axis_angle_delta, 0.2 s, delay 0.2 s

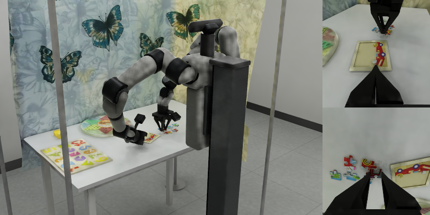R 305 -25 26, 0 -2 -100, -11 99 -2, 27. L 281 126 16, 31 -79 -53, -94 -35 -3, 0. Camera -1113 1165 818, 72 -60 -34, -64 -77 0

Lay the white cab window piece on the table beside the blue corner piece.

right position: -0.5 -4.9 -0.2; rotation: 0.13 0.02 -0.99 6.6; gripper: 2.2
left position: -1.1 0.7 -1.6; rotation: 0.73 0.68 -0.01 3.0
